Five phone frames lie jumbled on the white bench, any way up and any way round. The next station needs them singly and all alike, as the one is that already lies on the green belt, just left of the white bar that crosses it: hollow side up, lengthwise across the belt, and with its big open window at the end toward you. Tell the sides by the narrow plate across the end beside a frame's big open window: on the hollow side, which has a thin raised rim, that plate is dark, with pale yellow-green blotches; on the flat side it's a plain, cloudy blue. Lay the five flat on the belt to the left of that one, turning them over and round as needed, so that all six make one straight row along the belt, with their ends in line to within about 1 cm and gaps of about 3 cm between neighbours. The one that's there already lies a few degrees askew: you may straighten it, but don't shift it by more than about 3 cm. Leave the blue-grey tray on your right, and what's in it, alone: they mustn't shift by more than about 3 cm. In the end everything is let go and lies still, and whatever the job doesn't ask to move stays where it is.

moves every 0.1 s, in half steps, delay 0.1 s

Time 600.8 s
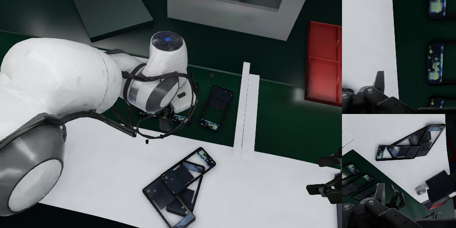C563 R575672297434574513446465424088e559572198 L501722358503600497533502594088e443585285

L503476444502588504500
L503478444500586503500
L503480444500586503500
L502480446502588504500
L502480446502588504500
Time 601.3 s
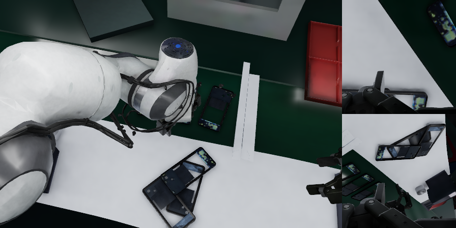C563 R575672297434574513446465424088e559572198 L506720349502600495578502563088e441583282

L503480447502588504500
L502482449503588503500
L502482449503588503500
L501484450503586503500
L501484450503586503500
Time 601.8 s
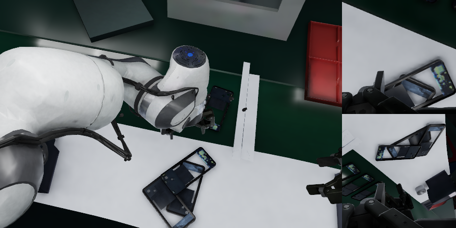C563 R575672297434574513446465424088e559572198 L512717340501600494599499512088e441582279

L501484450502586501500
L501484450502588501500
L499486452503588503500
L501488453503588503500
L498488456503582503500
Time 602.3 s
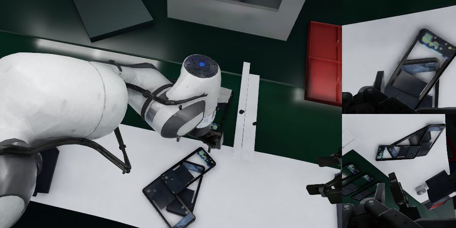C563 R575672297434574513446465424088e559572198 L517716331501600492590496457088e440581278

L499488459503578503500
L492490472503560503500
L493496483503548500500e436512561
L494502495501532498500
L497508497498518499500
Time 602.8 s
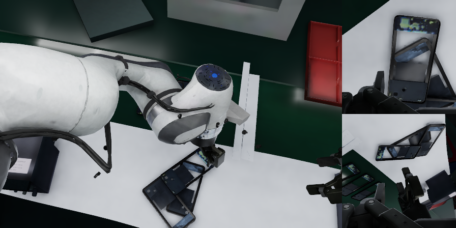C563 R575672297434574513446465424088e559572198 L518713325498600494567497426088e434581282

L497510497500510500500
L497508497502508501500
L498504499503508503500
L499502502505508504500
hold
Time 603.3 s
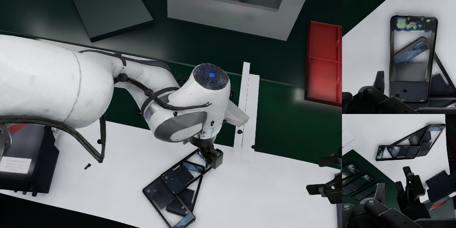C563 R575672297434574513446465424088e559572198 L518714324498600492563495423088e431582285

hold
hold
hold
hold
hold
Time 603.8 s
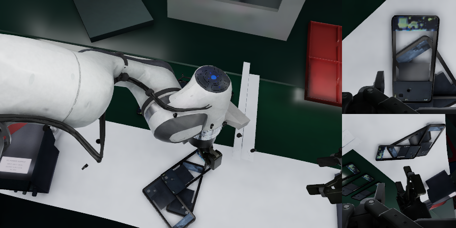C563 R575672297434574513446465424088e559572198 L517714324497600493561497421088e431582286

L503498500
L503496500
L503496500
hold
hold
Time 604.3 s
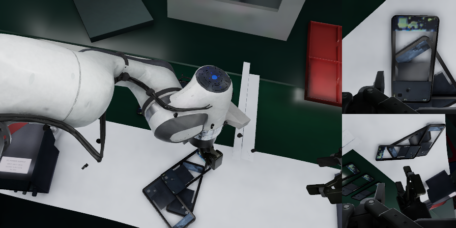C563 R575672297434574513446465424088e559572198 L518714324497600493562497422088e431582286

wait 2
L500508500
L498514499
L498532499
L500548497e488530553
L500566497500502497500e486542568
L504576493497502495500
